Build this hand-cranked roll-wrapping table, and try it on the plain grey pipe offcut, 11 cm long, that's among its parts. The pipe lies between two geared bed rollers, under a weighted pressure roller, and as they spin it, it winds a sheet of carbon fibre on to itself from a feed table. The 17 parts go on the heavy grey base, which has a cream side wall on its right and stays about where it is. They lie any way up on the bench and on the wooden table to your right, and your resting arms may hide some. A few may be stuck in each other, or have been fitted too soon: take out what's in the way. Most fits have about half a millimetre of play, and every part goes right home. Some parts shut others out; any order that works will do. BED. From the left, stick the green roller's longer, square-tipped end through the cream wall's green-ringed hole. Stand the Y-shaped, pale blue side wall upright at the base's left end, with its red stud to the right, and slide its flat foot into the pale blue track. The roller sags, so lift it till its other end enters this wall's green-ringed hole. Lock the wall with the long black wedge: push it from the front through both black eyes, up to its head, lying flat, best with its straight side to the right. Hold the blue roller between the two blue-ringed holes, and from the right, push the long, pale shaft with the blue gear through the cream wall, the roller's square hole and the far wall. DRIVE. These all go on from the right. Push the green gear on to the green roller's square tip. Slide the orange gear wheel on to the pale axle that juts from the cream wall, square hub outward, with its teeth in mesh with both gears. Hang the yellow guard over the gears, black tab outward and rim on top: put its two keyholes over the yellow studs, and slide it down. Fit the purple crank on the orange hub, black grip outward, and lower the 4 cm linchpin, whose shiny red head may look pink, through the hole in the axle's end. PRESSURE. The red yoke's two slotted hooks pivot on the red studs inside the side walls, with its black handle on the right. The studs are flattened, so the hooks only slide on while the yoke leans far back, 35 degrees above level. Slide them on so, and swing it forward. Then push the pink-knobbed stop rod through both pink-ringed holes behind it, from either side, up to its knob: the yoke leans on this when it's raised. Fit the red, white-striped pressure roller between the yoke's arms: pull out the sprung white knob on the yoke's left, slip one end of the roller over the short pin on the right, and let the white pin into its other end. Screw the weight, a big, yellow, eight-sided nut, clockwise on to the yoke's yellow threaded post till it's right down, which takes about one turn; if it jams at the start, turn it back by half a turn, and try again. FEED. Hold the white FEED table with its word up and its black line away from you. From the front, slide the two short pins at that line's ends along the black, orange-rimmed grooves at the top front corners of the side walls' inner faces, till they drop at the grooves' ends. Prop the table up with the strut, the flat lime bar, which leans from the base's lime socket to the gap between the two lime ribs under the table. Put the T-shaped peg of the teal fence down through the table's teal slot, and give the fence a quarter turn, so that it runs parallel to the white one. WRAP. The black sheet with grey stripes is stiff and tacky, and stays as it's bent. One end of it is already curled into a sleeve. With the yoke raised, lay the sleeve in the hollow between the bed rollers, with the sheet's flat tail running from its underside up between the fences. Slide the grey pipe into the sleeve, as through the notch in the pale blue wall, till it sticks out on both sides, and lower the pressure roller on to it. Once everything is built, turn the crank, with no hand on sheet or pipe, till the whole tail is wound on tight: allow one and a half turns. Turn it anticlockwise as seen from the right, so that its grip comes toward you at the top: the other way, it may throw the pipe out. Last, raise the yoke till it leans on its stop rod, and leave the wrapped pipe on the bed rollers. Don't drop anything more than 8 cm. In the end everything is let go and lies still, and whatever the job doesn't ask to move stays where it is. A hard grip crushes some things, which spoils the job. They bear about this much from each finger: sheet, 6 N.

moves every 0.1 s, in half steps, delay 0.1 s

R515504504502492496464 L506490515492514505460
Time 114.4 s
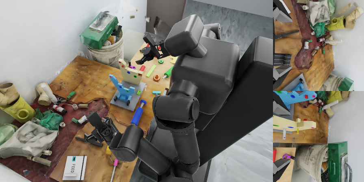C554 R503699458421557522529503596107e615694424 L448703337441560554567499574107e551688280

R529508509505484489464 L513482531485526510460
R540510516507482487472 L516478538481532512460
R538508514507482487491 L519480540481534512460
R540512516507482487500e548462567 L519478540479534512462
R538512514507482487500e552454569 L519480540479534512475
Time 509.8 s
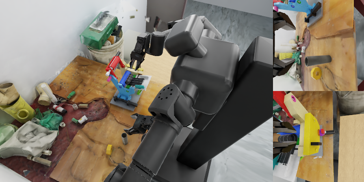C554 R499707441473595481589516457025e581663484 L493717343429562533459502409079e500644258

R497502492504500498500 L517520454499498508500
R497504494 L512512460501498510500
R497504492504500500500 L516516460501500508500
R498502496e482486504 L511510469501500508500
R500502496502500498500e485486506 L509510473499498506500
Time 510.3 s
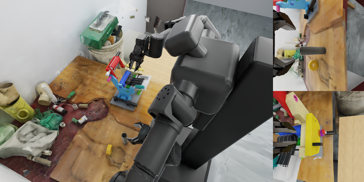C554 R499707438475595483589516457025e576662484 L497720334424555533459499409079e503644256

L506508481
R498500500 L504506485500500502500
R500502498502502500500 L504504485500500504500
L504504485
R500502496 L505506487500498502500
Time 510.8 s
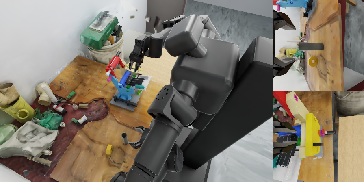C554 R498707438475596485589517457025e574660484 L498721330422553533460498409079e503645256

L503504488502498504500
R500500500502500498500 L503502492e508502495
Re492492503 L501502494e509498495
L498500496
hold
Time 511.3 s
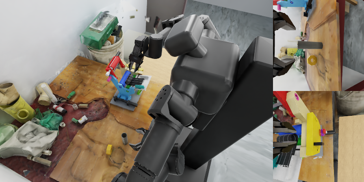C554 R498707438476596486589516457025e573660484 L499722329421551534460499408079e504646256

hold
hold
hold
hold
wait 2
R500512498 L483510506498500500476
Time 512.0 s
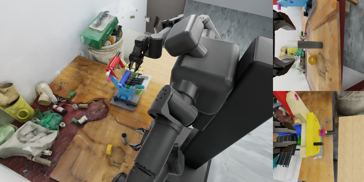C554 R498707438476596486589516457025e573660484 L498722328421551533460499408079e504646256

R498522496 L465522512498500502476
R499518494 L471512513500500504483
R499516494 L477510513
R499516494 L477516513
R499516494 L475514513
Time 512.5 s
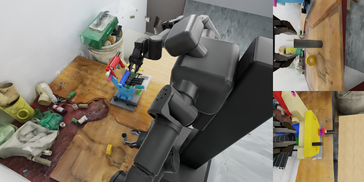C554 R498711438476596486589516457025e573662483 L492726330421551532461497408055e502647257

R499514494 L479510512
R499512494 L483508510
R499508494 L485506510
R498506496 L489506507
R498506496 L491504507
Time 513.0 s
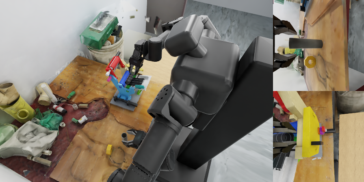C554 R498714437476596486589516457025e574663483 L488729332420551532461497408055e501649259

R498508496 L491504507
R498510496 L489506507
R500512496 L491506507
R500508496 L495502507
R500502496 L498500504
